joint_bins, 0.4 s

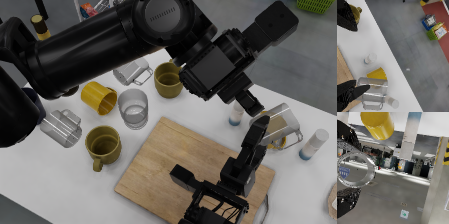R joints -24 -1 59 -70 81 60 -2, 606 -41 159, 99 -9 8, -5 23 97, 66. L joints -79 21 -59 -76 115 72 66, 604 48 261, 55 -9 -83, -43 -88 -19, 92. Camera 183 -15 837, 45 24 -86, 47 -88 0

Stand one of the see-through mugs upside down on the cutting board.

130 127 138 105 93 136 125 69 129 158 130 111 124 136 108 255
